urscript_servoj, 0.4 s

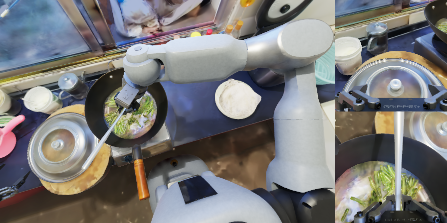R joints -142 -78 109 92 38 -19 -55, 396 177 267, -6 46 -89, 66 68 32, 11. L joints 136 -40 -112 -92 -39 24 77, 295 580 278, 69 -40 -61, -49 -87 2, 102. Camera 175 46 886, 28 -8 -96, -27 -96 0
servoj([-2.4742, -1.3630, 1.9010, 1.6019, 0.6559, -0.3232, -0.9622]) # right
rq_move(227) # right
servoj([2.3739, -0.6925, -1.9618, -1.6129, -0.6778, 0.4144, 1.3360]) # left
rq_move(0) # left

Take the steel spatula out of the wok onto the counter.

servoj([-2.4326, -1.1925, 1.9180, 1.6774, 0.5935, -0.2056, -1.0565]) # right
rq_move(255) # right
